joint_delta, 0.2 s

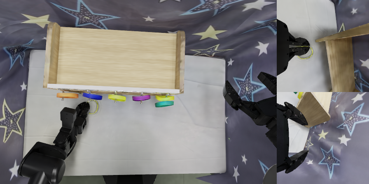R joints 22 -13 -31 -153 1 72 45, 374 -343 346, 79 20 -58, 25 -97 1, 105. L joints 33 20 -9 -109 13 29 3, 274 221 18, 61 -14 -78, -22 -97 0, 3. Camera 292 -1 852, 6 -4 -100, 0 -100 4

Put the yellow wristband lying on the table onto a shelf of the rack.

L501501502495501503500497
